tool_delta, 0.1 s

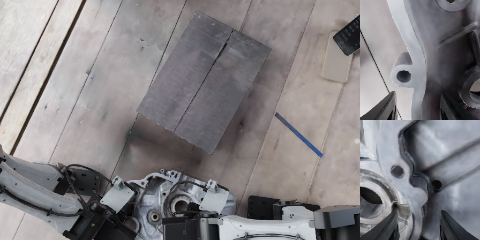R 55 1009 -111, -3 100 2, 92 4 -39, 39. L -192 1020 -100, 0 100 -2, 82 -1 -57, 41. Camera 1066, 0 99 15, 100 0 0

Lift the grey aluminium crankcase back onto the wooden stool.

R503498502500503500499 L500500500500500500499
